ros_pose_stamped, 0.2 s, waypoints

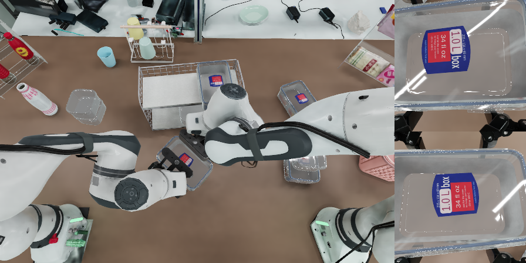R 258 8 121, -18 28 -94, 67 74 9, 88. L 161 97 116, 29 -14 -95, -66 -74 -9, 88. Camera 1 4 909, 40 1 -91, 1 -100 0
right_pose: {position: {x: 0.2583, y: 0.0076, z: 0.1214}, orientation: {x: -0.348, y: -0.923, z: -0.101, w: 0.134}}
right_gripper: {position: 0.0880}
left_pose: {position: {x: 0.1615, y: 0.0975, z: 0.1165}, orientation: {x: 0.919, y: -0.359, z: 0.164, w: 0.013}}
left_gripper: {position: 0.0880}

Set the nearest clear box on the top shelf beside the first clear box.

right_pose: {position: {x: 0.2569, y: 0.0161, z: 0.1447}, orientation: {x: -0.376, y: -0.911, z: -0.101, w: 0.133}}
left_pose: {position: {x: 0.1815, y: 0.0954, z: 0.1460}, orientation: {x: 0.905, y: -0.389, z: 0.169, w: 0.024}}
left_gripper: {position: 0.0878}
